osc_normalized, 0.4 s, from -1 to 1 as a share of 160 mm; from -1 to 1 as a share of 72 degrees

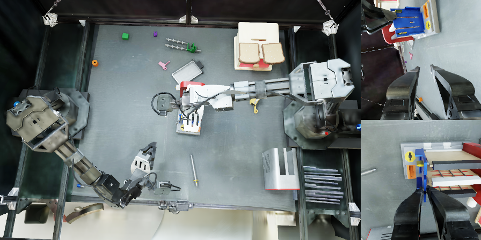R -14 -30 117, 5 0 -100, 100 -6 5, 4. L -126 102 114, 79 -38 -47, -44 17 -88, 16. Camera -277 1 1035, 26 2 -97, 4 -100 -1

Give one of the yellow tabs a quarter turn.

[0.022, -0.003, -0.003, -0.002, 0.033, 0.000, 1.00, 0.000, 0.000, 0.000, 0.000, 0.000, 0.000, 0.44]
